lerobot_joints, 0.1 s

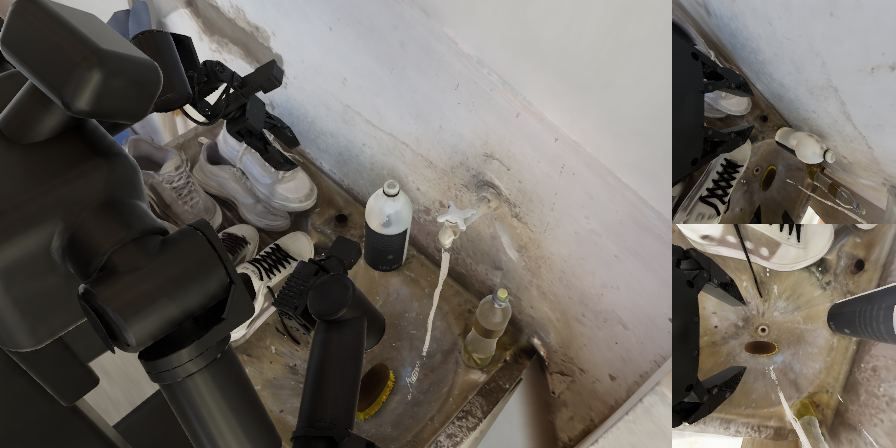R joints 2 -42 25 -122 -97 66 -75, 269 -219 62, 24 -10 -97, 24 -96 16, 103. L joints -13 27 -22 -133 -1 85 -37, 438 107 189, 43 -43 -79, -71 -71 0, 55. Camera -73 -573 1137, 39 42 -82, 73 -68 0
{"right_j1.pos": 1.9, "right_j2.pos": -42.3, "right_j3.pos": 25.0, "right_j4.pos": -121.6, "right_j5.pos": -97.4, "right_j6.pos": 66.0, "right_j7.pos": -75.3, "right_grip.pos": 100, "left_j1.pos": -12.9, "left_j2.pos": 26.7, "left_j3.pos": -21.7, "left_j4.pos": -132.8, "left_j5.pos": -1.4, "left_j6.pos": 85.4, "left_j7.pos": -37.1, "left_grip.pos": 53}

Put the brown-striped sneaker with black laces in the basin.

{"right_j1.pos": -1.9, "right_j2.pos": -39.3, "right_j3.pos": 26.8, "right_j4.pos": -122.0, "right_j5.pos": -109.6, "right_j6.pos": 65.6, "right_j7.pos": -87.6, "right_grip.pos": 100, "left_j1.pos": -10.6, "left_j2.pos": 28.2, "left_j3.pos": -19.7, "left_j4.pos": -134.7, "left_j5.pos": -1.1, "left_j6.pos": 84.5, "left_j7.pos": -37.7, "left_grip.pos": 54}
